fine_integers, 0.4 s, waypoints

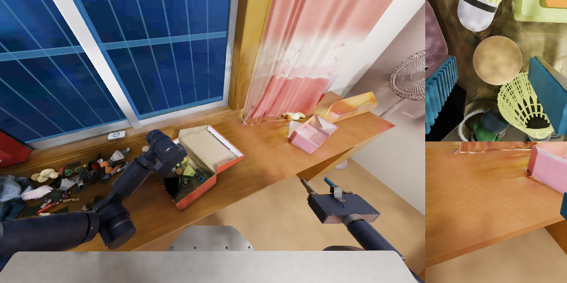R 379 -427 192, 93 1 -38, 2 -100 3, 91. L 506 184 48, 11 -5 -99, 73 -67 12, 50. Base. Camera 152 -3 716, 64 -1 -77, 0 -100 1
37939,-42657,19237,25976,486,17497,9144,50637,18410,4814,27878,12291,1215,4976,0,0,0

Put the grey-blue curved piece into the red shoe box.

37931,-42676,19235,25976,483,17490,9143,52206,25183,17216,27625,12449,1004,4886,-6,1,-3
